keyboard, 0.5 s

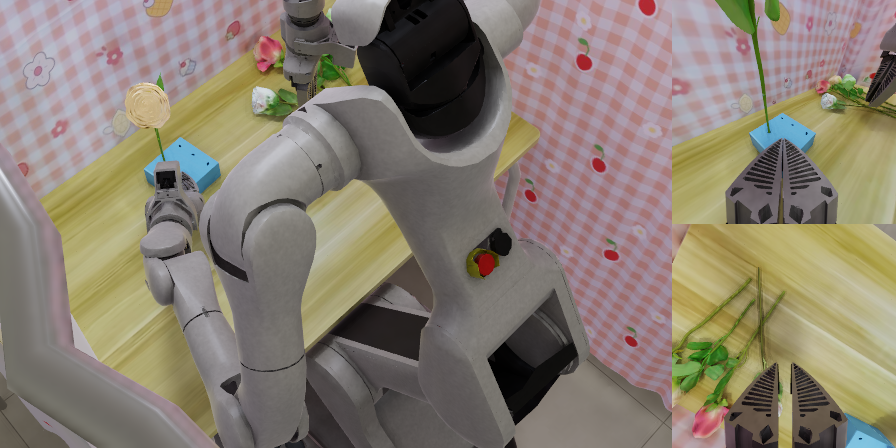R -55 1288 1125, -1 100 1, -21 1 -98, 21. L -290 1299 957, -9 53 85, 99 0 11, 0. Base. Camera 1356, 0 84 55, 100 0 0

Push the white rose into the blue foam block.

R> d15 w21 k2 q1 l7
